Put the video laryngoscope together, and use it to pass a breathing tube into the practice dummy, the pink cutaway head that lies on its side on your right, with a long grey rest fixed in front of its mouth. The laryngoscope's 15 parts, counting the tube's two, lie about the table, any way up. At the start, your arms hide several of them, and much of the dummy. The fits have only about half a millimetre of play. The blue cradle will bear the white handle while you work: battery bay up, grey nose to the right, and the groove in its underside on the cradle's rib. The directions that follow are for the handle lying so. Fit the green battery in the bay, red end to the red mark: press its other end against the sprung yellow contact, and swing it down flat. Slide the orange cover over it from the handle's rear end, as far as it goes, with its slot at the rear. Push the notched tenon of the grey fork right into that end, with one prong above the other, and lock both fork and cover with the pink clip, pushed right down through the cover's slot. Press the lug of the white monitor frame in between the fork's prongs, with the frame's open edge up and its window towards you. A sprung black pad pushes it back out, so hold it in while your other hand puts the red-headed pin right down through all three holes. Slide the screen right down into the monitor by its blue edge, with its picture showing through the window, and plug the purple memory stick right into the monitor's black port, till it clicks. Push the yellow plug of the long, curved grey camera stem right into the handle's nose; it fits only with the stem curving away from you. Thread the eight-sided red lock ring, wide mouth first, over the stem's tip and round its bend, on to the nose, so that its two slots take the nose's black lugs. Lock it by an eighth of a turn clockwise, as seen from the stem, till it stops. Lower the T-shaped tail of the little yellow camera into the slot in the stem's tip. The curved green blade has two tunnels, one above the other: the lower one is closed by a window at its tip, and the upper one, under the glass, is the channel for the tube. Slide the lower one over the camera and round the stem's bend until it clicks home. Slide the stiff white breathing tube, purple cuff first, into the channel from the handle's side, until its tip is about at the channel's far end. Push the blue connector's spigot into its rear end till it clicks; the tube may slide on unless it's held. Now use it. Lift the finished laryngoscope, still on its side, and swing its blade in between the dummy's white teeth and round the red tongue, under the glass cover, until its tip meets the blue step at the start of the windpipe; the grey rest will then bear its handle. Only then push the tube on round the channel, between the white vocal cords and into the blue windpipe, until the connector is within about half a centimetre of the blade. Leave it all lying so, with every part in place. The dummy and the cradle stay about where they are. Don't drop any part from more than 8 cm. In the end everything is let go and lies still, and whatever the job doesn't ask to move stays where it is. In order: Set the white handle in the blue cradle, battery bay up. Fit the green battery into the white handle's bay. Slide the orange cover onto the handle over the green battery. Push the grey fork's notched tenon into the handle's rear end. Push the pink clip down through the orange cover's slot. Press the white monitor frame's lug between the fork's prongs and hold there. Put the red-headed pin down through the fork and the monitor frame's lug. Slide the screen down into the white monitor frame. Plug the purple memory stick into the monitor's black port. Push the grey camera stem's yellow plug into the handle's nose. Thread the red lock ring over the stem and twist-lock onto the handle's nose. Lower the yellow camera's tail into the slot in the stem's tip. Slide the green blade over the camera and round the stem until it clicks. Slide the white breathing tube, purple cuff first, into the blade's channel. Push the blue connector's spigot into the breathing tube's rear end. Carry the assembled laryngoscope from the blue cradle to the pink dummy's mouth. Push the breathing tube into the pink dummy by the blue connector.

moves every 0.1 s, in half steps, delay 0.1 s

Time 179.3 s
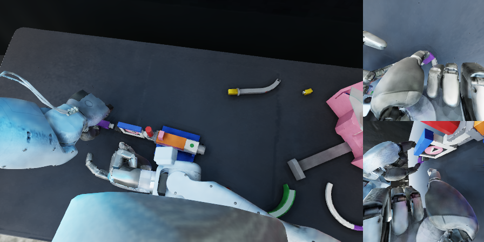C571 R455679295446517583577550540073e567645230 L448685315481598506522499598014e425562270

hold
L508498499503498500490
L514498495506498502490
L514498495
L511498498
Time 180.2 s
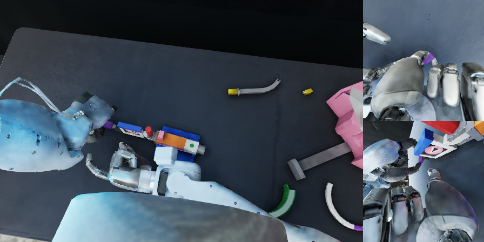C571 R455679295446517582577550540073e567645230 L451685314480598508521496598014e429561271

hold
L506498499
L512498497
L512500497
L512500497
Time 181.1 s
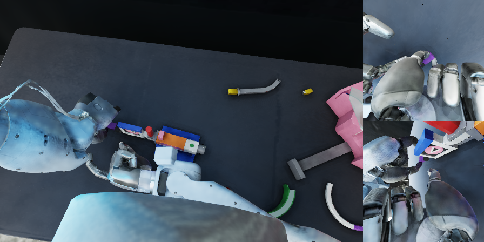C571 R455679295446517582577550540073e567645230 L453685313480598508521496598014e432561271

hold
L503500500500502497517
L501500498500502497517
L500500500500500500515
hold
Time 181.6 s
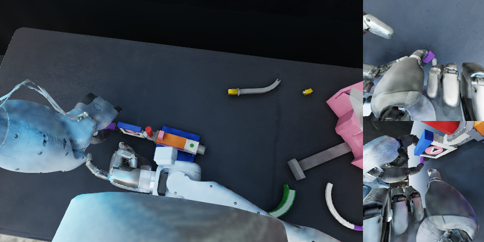C571 R455679295446517582577550540073e567645230 L454685313481598508522496598026e432561271

hold
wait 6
R516478499515500484500
R532456497528500469500
R556436499545504454500 L503486500
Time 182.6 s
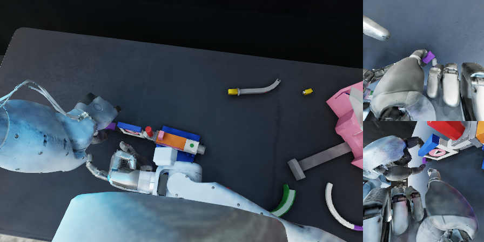C571 R457675295447515583580540544073e571644230 L453685313481598508521496598027e432560271

R568422499556504442500 L503474500e518472493
R576430505563500440493 L503464500e523462490
R574444511563496443493 L507458498
R575456517565494444484 L507466500
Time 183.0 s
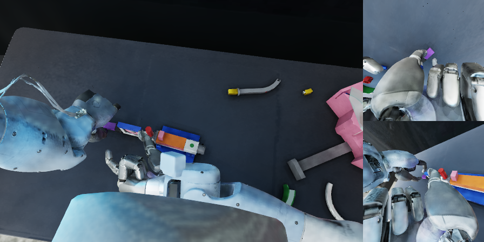C571 R469662294450502587586492550072e584637232 L454680313481598508521496598027e434556270

R576462519565492444488 L507476500
R576470522564490445484 L504488498
R578474523567488445489 Le518494499
R584480528565486444484 Le522498501
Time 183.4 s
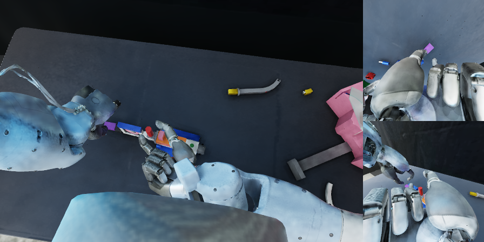C571 R486654299440480577564431532046e598623234 L455675313481598508521496598027e435551268

R586482532564484445489
R592488537562482444500
R598494539559480442500
R606498545557476441500
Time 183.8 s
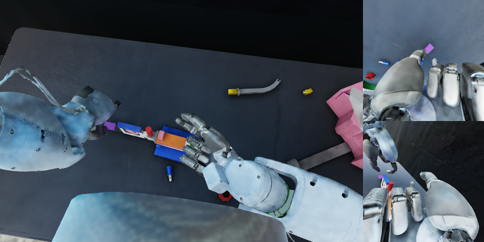C571 R505651306421477557526403497031e608610232 L455675313481598508521496598027e437551268

R610500550556474442500
R609504552555472441500
R605506549553472440500e515454494
R597510548553470440500
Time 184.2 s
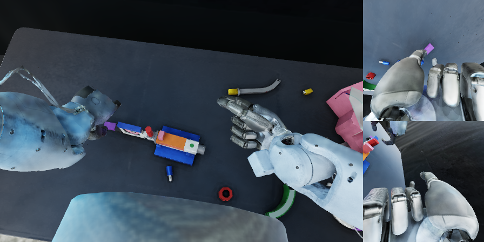C571 R525651315407494535492408462031e614600229 L455675313481598508521496598027e437551268

R587514548551468439500
R576522545549466439500
R570526543547464438500 Le512500501
R561532541545464437500 Le512500501
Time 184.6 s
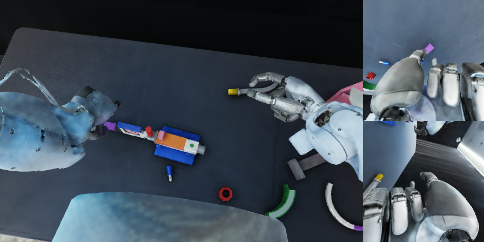C571 R544655325406529516469440426031e614595231 L455675313481598508521496598027e437551268

R556536542544462438500
R541550541541460439500
R530562540539458439500
R506574535531458446500
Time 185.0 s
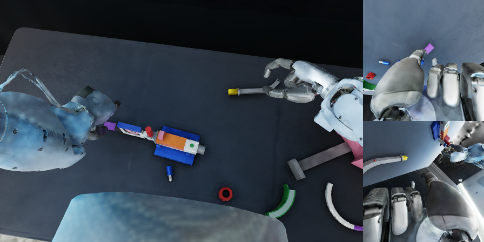C571 R557663335426566508476484404031e609594239 L455675313481598508521496598027e439551268

R487580530523462452500
R482566521515470464500
R486548515511478476500
R494524508507490488500
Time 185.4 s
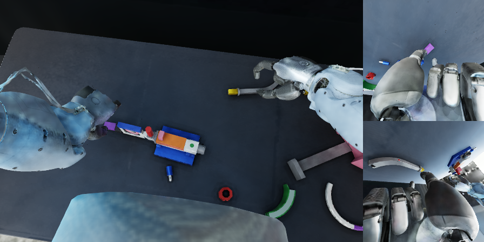C571 R556679342453588505503508400031e597598251 L455675313481598508521496598027e439551268

R497508500
R502500501
hold
hold
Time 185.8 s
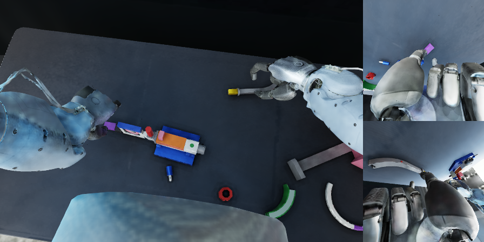C571 R556681342456590506507509401031e595599253 L455675313481598508521496598027e439551268

R497510500
R494522501
R490534500
R489542502497498500500
R490534500
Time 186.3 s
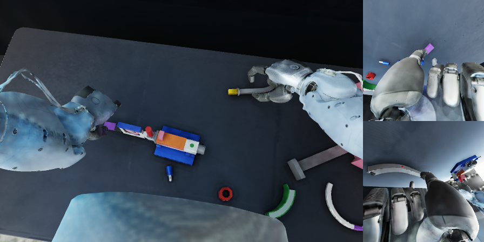C571 R555687342456590505507509401031e592602254 L455675313481598508521496598027e439551268

R490524500
R496514499500502500482
R496508499500500500482
R502502501500500500480
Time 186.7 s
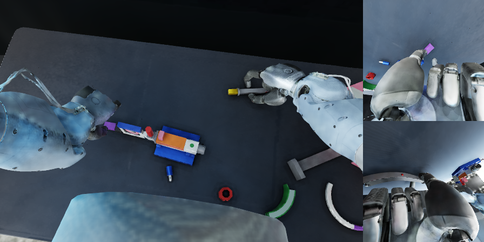C571 R553691342456590504507508401021e588606255 L455675313481598508521496598027e439551268

R500500500500500500488
R500500500500500500492
R500500500500500500492
R500500500500500500492
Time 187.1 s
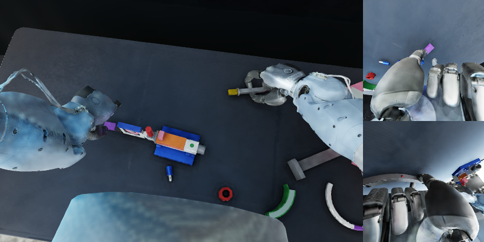C571 R553691342456590505507508401010e588606255 L455675313481598508521496598027e439551268

R500490500
R500478500
R504470501
R504468501
R504474501
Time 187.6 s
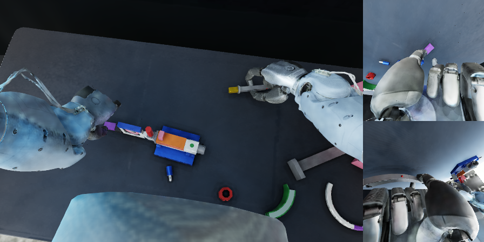C571 R553687342456590505507509401010e591603255 L455675313481598508521496598027e439551268

R503480500
R501490498
Re505506494
Re504508495
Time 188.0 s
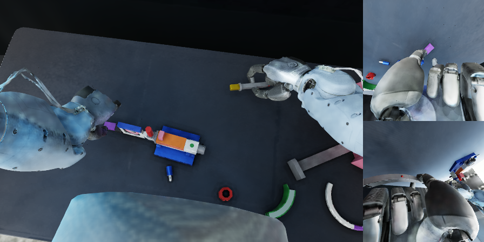C571 R553683342456590505507509401010e593600254 L455675313481598508521496598027e439551268

hold
hold
hold
R499474492500502500492 L500472500
R495444484500504500492 L500442500
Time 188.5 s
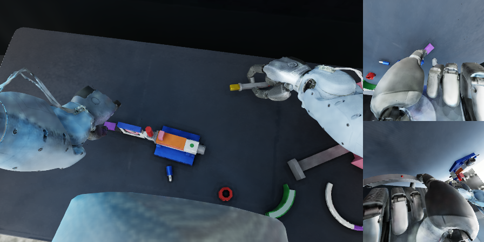C571 R553682342456590505507509401010e595599252 L455674312481598508521496598027e438549267

R495408476498508499492 L516424505499502494500
R492386467498508499492 L532418504496502492500
R491378466500508500492 L565448504492506484500
R490382463498508499492 L595480504490510477500
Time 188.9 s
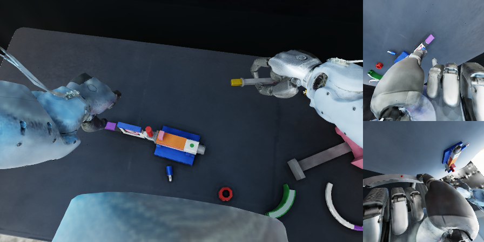C571 R550663336457590506502507400010e605588244 L461660313486599506523498597027e436540262

R485400451498512499492 L612504501485512474500
R481420438498514499492 L619514502483512472500
R475454416497518498492 L620518500482512471500
R468476403497522498492 L623518500482512471500
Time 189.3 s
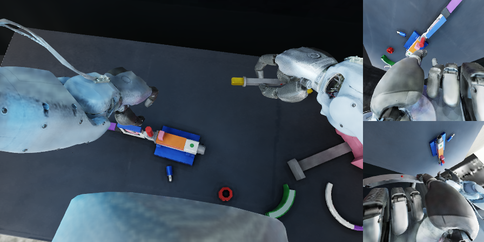C571 R546644323459591508493505400010e614580232 L484660313506600495531503595027e436545265

R469512404497522498492 L617528501483512472500
R471538413497520498492 L613538500485512474500
R476572429496516499492 L602556497485510476500
R483594447497512500492 L595570497484510478500e525614526
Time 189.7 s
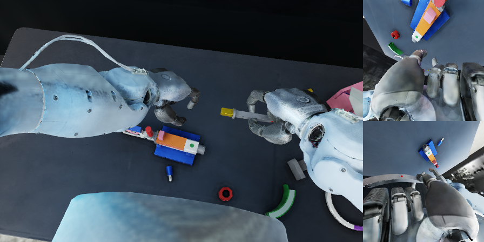C571 R540649304462592512478503403010e618582223 L509666314525595482541506591027e441561271

R484610455498508499492 L578576496486508482500e522618517
R484618461498506499492 L562578497489506484500
R486608465498506499492e473526552 L548560496493506490500
R488594469498506499492e473526550 L534542495495504494500
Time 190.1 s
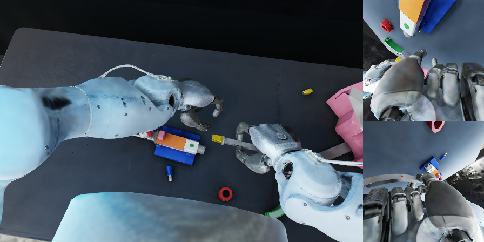C571 R537671295464592513471502404010e616588229 L524680314535589473547508588027e446582275

R490568480 L517518498
R492550484498502499492 L505506496e488520499
R496524492 Le486512499
R500506497 L496504502
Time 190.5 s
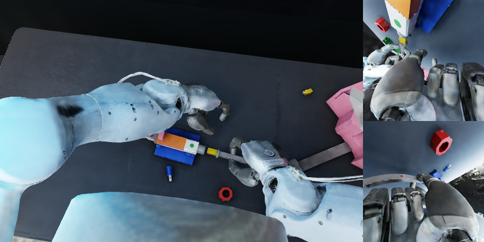C571 R535685291464593513470502405010e611592236 L528684314537588471548509587027e448589274

hold
hold
hold
hold
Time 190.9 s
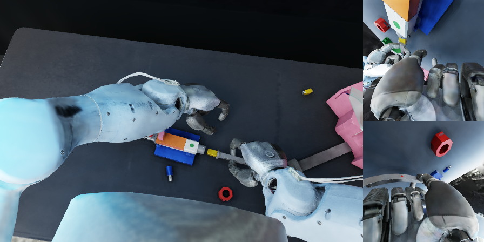C571 R536685291464593513469501405010e610591237 L528684314537588471548509587027e448590274

R493500502
R486500505
R486498505
R489498504e459460554
R492496504e482486521
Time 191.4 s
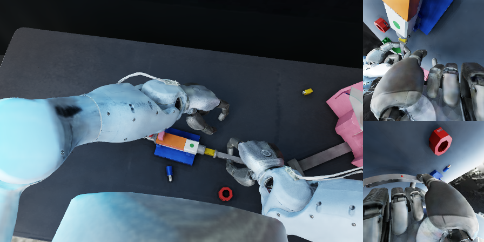C571 R534685292464592513469501405010e605586245 L528684314537588471548509587027e448590274

R496498502e510510490
Re521520478
Re521520478
Re520518480
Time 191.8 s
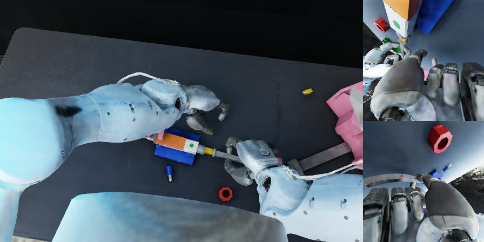C571 R533685292465593513469502405010e600582250 L528684314537588471548509587027e448590274

Re520518480
R490500500
R480500503
R478500506e460486533
R481500506
R484500505
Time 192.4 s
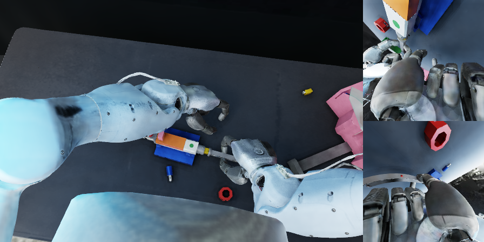C571 R530685292465593513469502405010e595580255 L528684314537588471548509587027e448590274

R486500505
R492500501
Re490494507
hold
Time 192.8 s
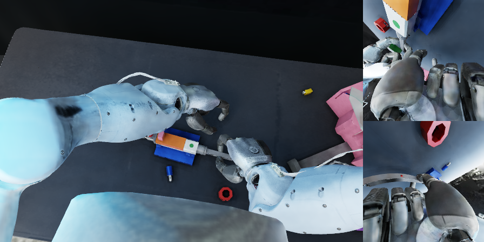C571 R527685293465593513469502405010e592579257 L528684314537588471548509587027e448590274

hold
hold
hold
R500498500500500500516
R500498500500500500516
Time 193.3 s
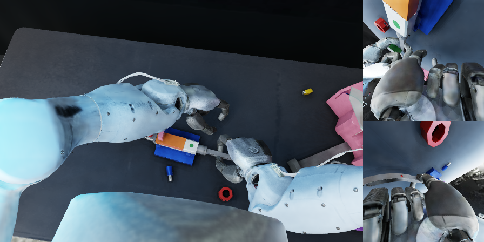C571 R527685293465593513469502405010e591579258 L528684314537588471548509587027e448590274

R500500500500500500512
hold
hold
hold
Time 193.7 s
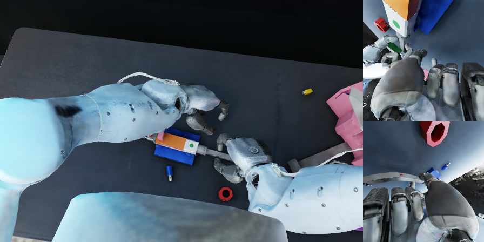C571 R527685293465593513469502405021e591578257 L528684314537588471548509587027e448590274

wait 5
R503482500
R507464498
R513452490501488498500
R513444482501478496500
R513456470499458494505
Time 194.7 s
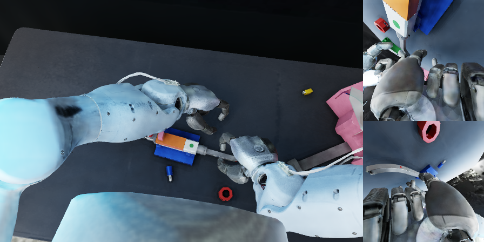C571 R529677291465593511475502403021e594572254 L528684314537588471548509587027e448590274

R510474460500440493505
R513490457500434493515
R513500457500434493514
R512508454502436491520
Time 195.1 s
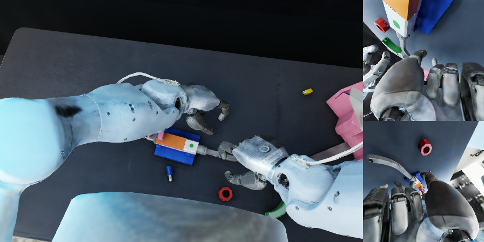C571 R531673283468595496519503402033e598563249 L528684314537588471548509587027e448590274

R509514454502434491514
R509522459500440493507
R509528464500448493500
R505524474499462494500
